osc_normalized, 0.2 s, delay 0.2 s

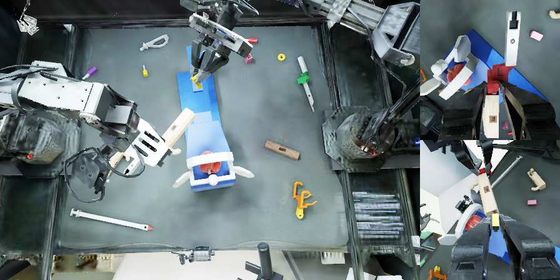R 69 1 302, -72 53 -44, 69 60 -41, 7. L -73 93 252, -11 -16 -98, 60 78 -20, 14. Camera -198 -18 812, 25 -1 -97, -2 -100 1

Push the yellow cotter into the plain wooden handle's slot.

[-0.152, 0.079, -0.044, 0.043, -0.018, 0.032, 1.00, 0.000, 0.000, 0.000, 0.000, 0.000, 0.000, 1.00]
